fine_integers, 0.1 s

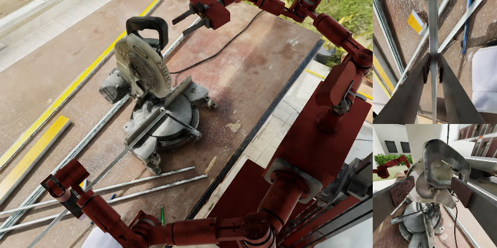R 607 -81 417, 35 92 -17, 93 -36 -1, 67. L 578 608 100, 24 -1 -97, -97 2 -25, 12. Camera 58 627 1139, 32 -43 -84, -80 -59 0
60677,-8131,41744,-16258,-11092,-13582,6736,57764,60752,10046,-20671,21220,-2726,1214

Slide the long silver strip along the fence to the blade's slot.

60662,-8116,41742,-16261,-11088,-13568,6720,57808,60871,9380,-20586,21193,-2684,3718
